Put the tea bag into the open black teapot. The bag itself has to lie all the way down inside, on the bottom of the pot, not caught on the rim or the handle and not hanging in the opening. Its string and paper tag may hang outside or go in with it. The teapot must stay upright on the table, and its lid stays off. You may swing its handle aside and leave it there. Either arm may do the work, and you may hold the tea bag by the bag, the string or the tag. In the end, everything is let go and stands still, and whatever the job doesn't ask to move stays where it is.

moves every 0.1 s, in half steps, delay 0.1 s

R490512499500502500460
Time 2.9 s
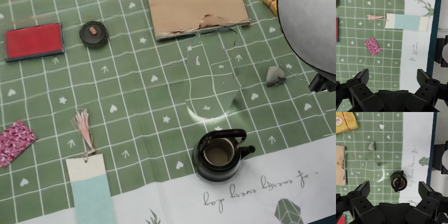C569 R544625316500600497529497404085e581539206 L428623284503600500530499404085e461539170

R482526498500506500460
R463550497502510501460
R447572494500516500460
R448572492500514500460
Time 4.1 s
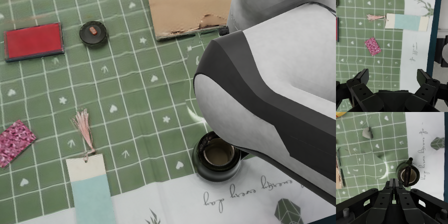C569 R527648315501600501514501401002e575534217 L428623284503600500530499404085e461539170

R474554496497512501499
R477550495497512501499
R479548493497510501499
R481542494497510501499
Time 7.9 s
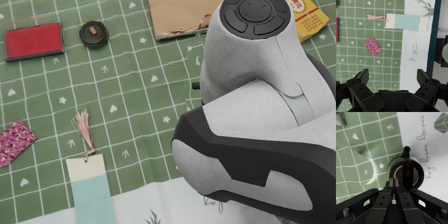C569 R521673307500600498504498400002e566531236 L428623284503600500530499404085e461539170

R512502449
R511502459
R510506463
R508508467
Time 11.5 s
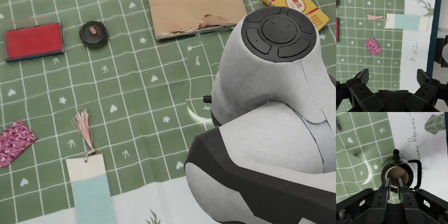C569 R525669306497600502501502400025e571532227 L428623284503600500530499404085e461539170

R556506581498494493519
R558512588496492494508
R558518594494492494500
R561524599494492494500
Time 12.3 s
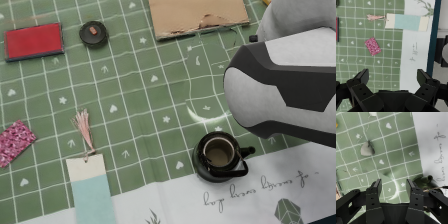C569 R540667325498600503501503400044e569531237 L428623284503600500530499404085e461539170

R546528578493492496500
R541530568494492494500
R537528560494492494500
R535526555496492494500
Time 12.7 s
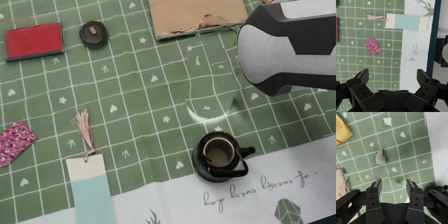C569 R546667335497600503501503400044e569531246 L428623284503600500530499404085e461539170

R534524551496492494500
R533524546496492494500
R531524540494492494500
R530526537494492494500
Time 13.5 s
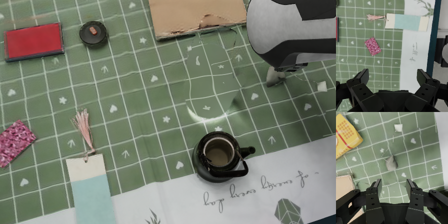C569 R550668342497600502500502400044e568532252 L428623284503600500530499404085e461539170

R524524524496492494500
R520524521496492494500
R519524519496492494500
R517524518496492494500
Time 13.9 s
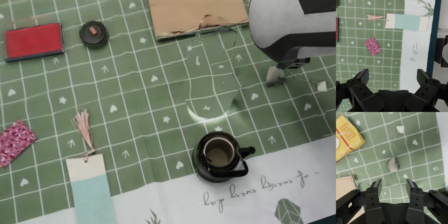C569 R551668344497600502500502400044e569532253 L428623284503600500530499404085e461539170

R517524518496492494500
R516524516496494494500
R509522511495496496500
R503516505
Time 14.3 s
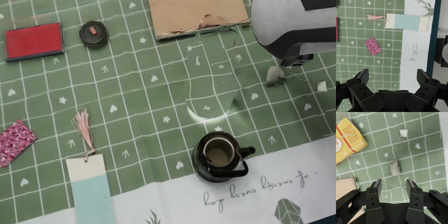C569 R553669346499600502503502400044e568533256 L428623284503600500530499404085e461539170

R498508499
R497498497
R496492494
R497490495
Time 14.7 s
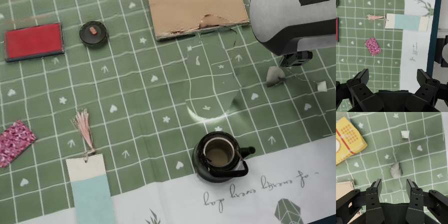C569 R553672346499600500504500400044e568533259 L428623284503600500530499404085e461539170

R497492495
R499492496
R501492496
R501492496
R502492494
R502494494
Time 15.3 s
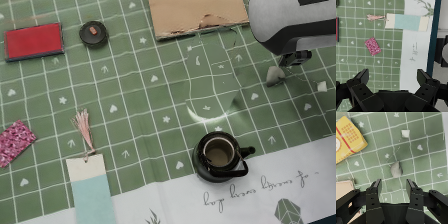C569 R553671347499600500504500400044e568533259 L428623284503600500530499404085e461539170

R500496494
R500500494
R500502494
R499502496
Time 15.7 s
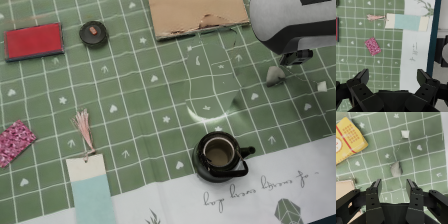C569 R553671346499600500504500400044e568533258 L428623284503600500530499404085e461539170

hold
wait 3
R499516502500498500500
R500532500500494500500
R500560500500490500500
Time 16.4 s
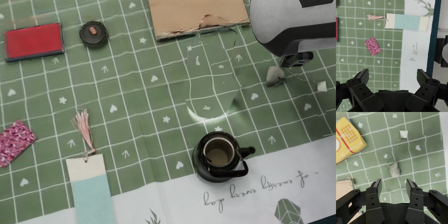C569 R553671345500600500504500400044e568533258 L428623284503600500530499404085e461539170

R499578502502486501500
R501588504500484500500
R501588509498486499500
R501578511498490499500
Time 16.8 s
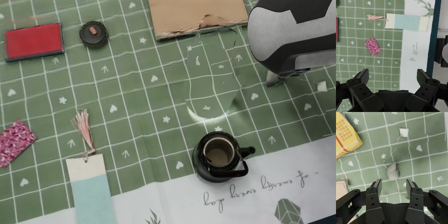C569 R553678344499600501508501400044e568534262 L428623284503600500530499404085e461539170

R501566515498492499500
R501556515500492500500
R501546517500492500500
R500540519500494500500
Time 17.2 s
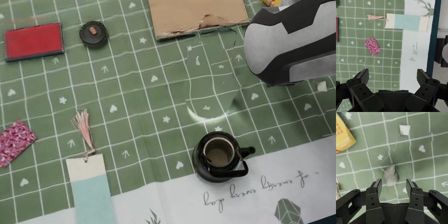C569 R553685343499600500509500400044e567536268 L428623284503600500530499404085e461539170

R501538517500494500500
R503538518500494500500
R503542518498494499500
R503540518498494499500
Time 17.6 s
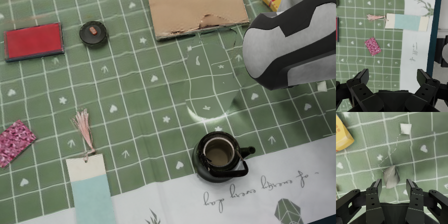C569 R553687343499600501509501400044e566537270 L428623284503600500530499404085e461539170

R502536520498494499500
R501530521501494498500
R501526521501494498500
R502524520
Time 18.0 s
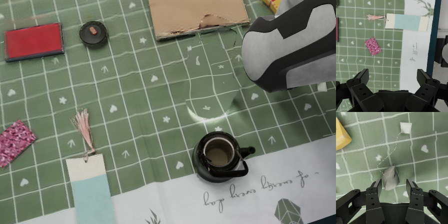C569 R553689343499600500510500401044e566538272 L428623284503600500530499404085e461539170

R502524520
R503524518
R505520512
R504514506
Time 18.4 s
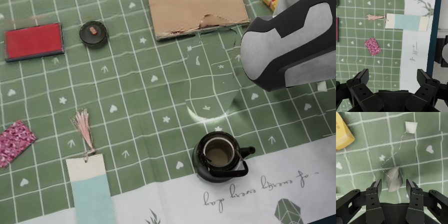C569 R553691345500600500511500401044e566539275 L428623284503600500530499404085e461539170

R502506501
hold
R497492497
R499490497
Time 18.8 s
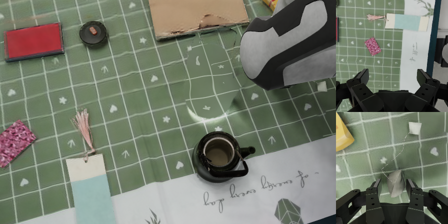C569 R553693345500600500512500401044e566541277 L428623284503600500530499404085e461539170

R501490498
R501490496
R501492496
R501492496
R501492496
R501492496
R502494494
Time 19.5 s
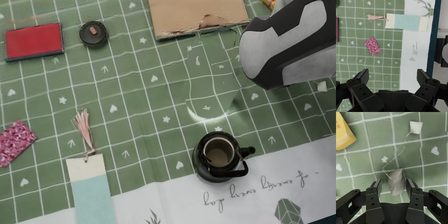C569 R553692346500600500512500401044e565541277 L428623284503600500530499404085e461539170

R502496492
R501500492
R501500492
R502500494
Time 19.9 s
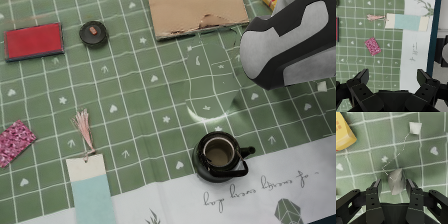C569 R553692346500600501512501401044e566540276 L428623284503600500530499404085e461539170

hold
hold
hold
hold
R499500502499500502460
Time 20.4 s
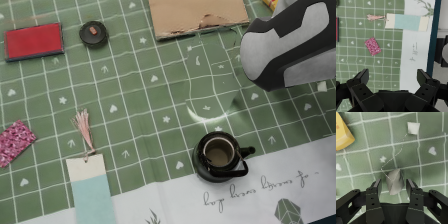C569 R553692345500600500512500401044e566540276 L428623284503600500530499404085e461539170

R499500502499500502460
R499500502499500502460
R499500502499502502471
R497500501499502502485
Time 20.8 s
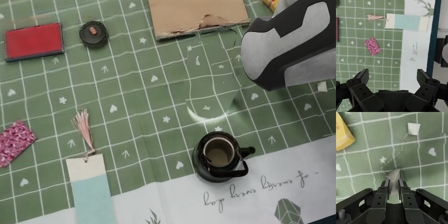C569 R553692345500600500513500401009e566540276 L428623284503600500530499404085e461539170

R496500501499502502491
R495500503499502502491
R493500502500500500491
R495500503
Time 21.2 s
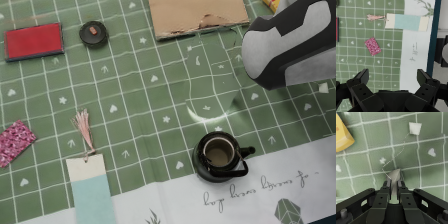C569 R554692345500600500512500401009e566540276 L428623284503600500530499404085e461539170

R495500503
hold
hold
R497484501
R498464499
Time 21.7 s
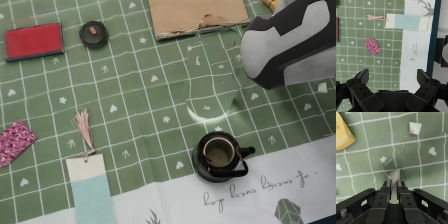C569 R553691345500600500512500401009e566540275 L428623284503600500530499404085e461539170

R492428491
R487394483
R474374464
R463366446
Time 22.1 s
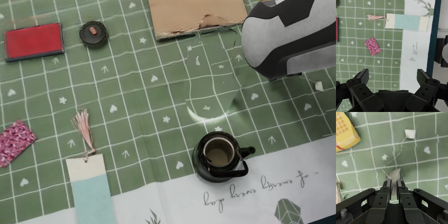C569 R552683345500600499513499401009e567537268 L428623284503600500530499404085e461539170

R453400424
R445436409504504501491
R446470407502506501491
R446492405502506501491
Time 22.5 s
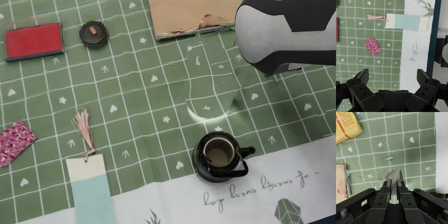C569 R545667337500600500515500401009e568532249 L428623284503600500530499404085e461539170

R447502409502506501491
R447504411502506501491
R460502435502506501491
R460500435504506501491
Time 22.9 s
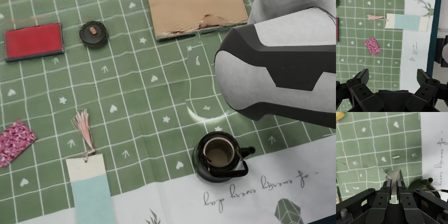C569 R536666325500600499515499401009e568531239 L428623284503600500530499404085e461539170

R457498432504508501491
R452498426504508501491
R461498437504506499491
R468504443504506499491
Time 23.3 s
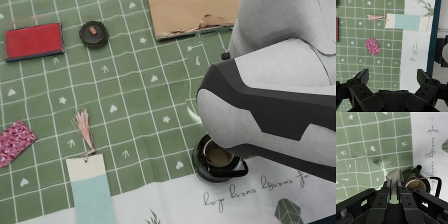C569 R528666314500600499515499401009e569531233 L428623284503600500530499404085e461539170

R475510452504506499491
R478514457502506501491
R480516464504506501491
R482514471504506501491
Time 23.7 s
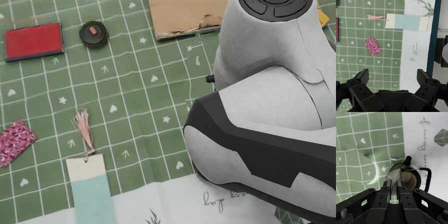C569 R525668308501600498515498401009e569531230 L428623284503600500530499404085e461539170

R484512478506506502492
R487512483506506502492
R488514486506506502492
R487516487505506504492
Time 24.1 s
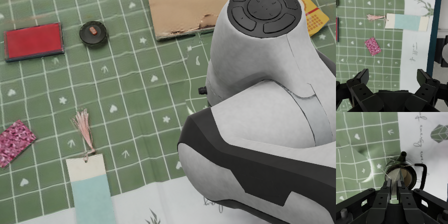C569 R523669305501600498515498401009e569531230 L428623284503600500530499404085e461539170

R487520487505506504492
R489518490505506504492
R492516493504506501492
R493514496504506501492
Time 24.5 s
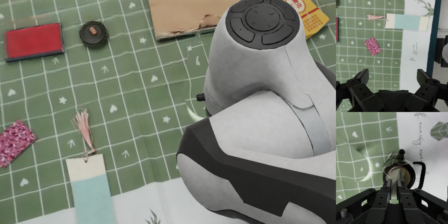C569 R522670304500600499515499401008e569531229 L428623284503600500530499404085e461539170

R492512498504506501492
R494512498504506501492
R494512498504506501492
R495510496
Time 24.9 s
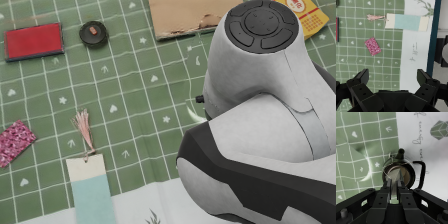C569 R522670304500600500514500401008e569531229 L428623284503600500530499404085e461539170

R496508499
R496506499
R497504501
R499504502
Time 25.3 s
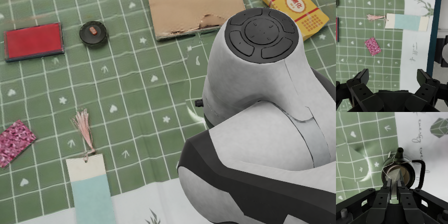C569 R522671303500600501512501401008e569531229 L428623284503600500530499404085e461539170

hold
hold
hold
R499498504
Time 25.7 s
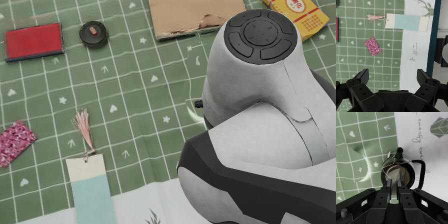C569 R522672303500600501512501401008e569531230 L428623284503600500530499404085e461539170

R499498504
R499498504
R499498504
hold
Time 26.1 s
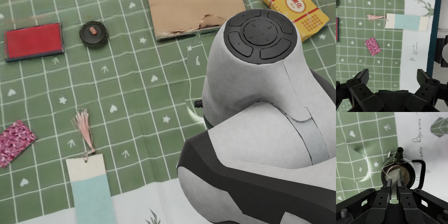C569 R521672303500600501512501401008e569531230 L428623284503600500530499404085e461539170

hold
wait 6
R503512499
R503524499
R502530494
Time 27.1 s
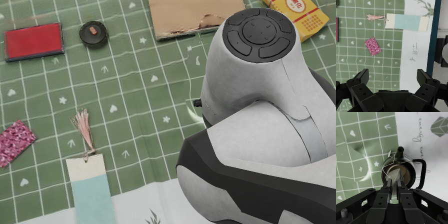C569 R521672303500600500512500401008e568531231 L428623284503600500530499404085e461539170

R501532492
R504532489
R504528487
R506524487
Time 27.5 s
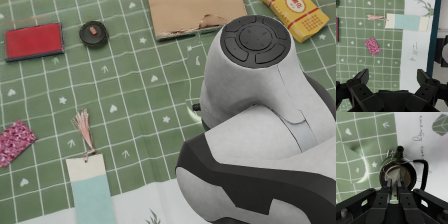C569 R521677303500600499512499401008e566531236 L428623284503600500530499404085e461539170

R506518489
R506516489
R505518491
R506518494
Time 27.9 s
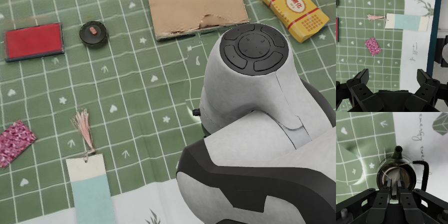C569 R521679302500600499512499401008e565531239 L428623284503600500530499404085e461539170

R506514494
R506510496
R508506496
R507504498
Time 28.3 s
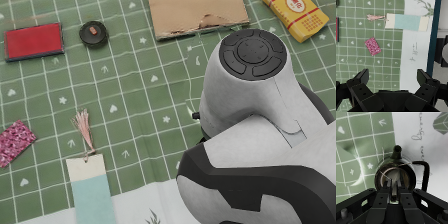C569 R521680301500600499512499401008e564531240 L428623284503600500530499404085e461539170

R507502498
R507502498
R507500498
R505500497
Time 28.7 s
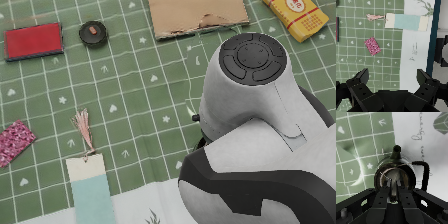C569 R521681301500600500512500401008e564531240 L428623284503600500530499404085e461539170

R504498499
hold
hold
hold
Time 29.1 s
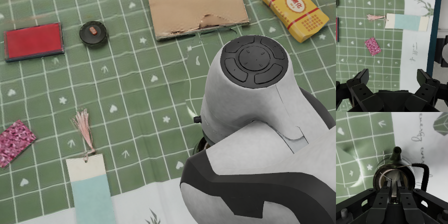C569 R522681301500600500512500401008e564531240 L428623284503600500530499404085e461539170

hold
hold
hold
hold
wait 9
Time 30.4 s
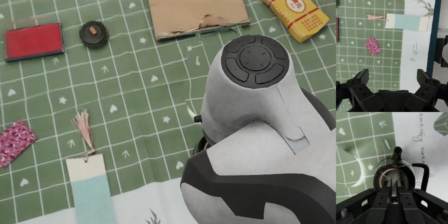C569 R522681301500600501512501401008e564531240 L428623284503600500530499404085e461539170

hold
hold
hold
hold
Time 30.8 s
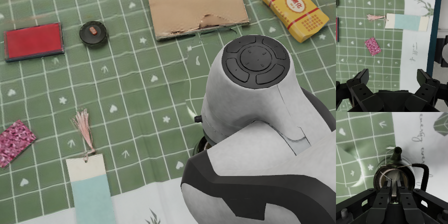C569 R522681301500600501512501401007e564531240 L428623284503600500530499404085e461539170

hold
hold
R498500499498500499514
R498500499500500500508
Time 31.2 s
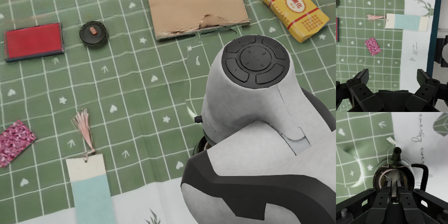C569 R522681301500600501512501401007e564531240 L428623284503600500530499404085e461539170

R498500499500500500508
hold
hold
hold
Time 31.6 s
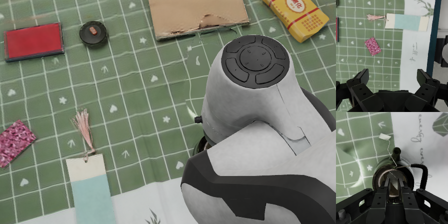C569 R522681301500600500512500401015e564531240 L428623284503600500530499404085e461539170

hold
hold
hold
hold
